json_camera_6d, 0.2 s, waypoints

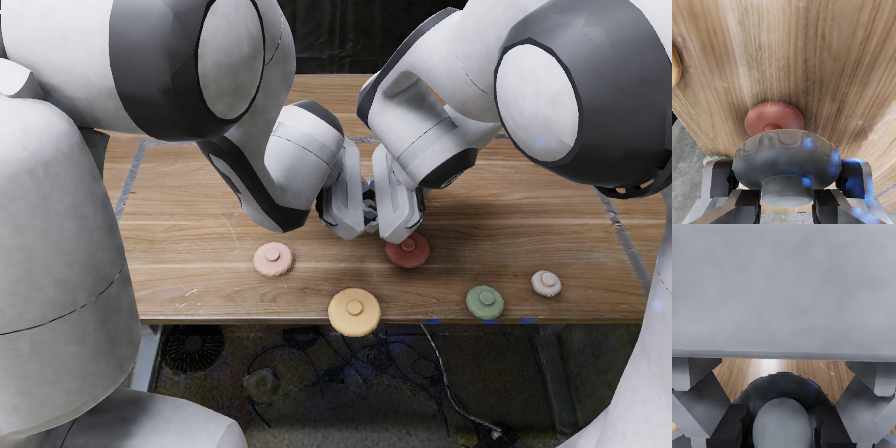R 61 -28 871, -57 52 64, -3 -79 61, 62. L 60 -38 857, 71 43 55, -1 -78 62, 29. Camera 781, 0 -62 -79
{"right": {"position": [0.061, -0.028, 0.871], "rotation": [-0.821, -0.333, -0.464, -0.026, -0.790, 0.613], "gripper": 0.062}, "left": {"position": [0.060, -0.038, 0.857], "rotation": [-0.701, 0.450, 0.553, -0.012, -0.783, 0.622], "gripper": 0.029}}

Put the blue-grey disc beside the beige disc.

{"right": {"position": [0.095, -0.028, 0.871], "rotation": [-0.819, -0.347, -0.457, -0.013, -0.785, 0.620], "gripper": 0.020}, "left": {"position": [0.040, -0.049, 0.843], "rotation": [-0.706, 0.447, 0.549, -0.016, -0.785, 0.619], "gripper": 0.035}}
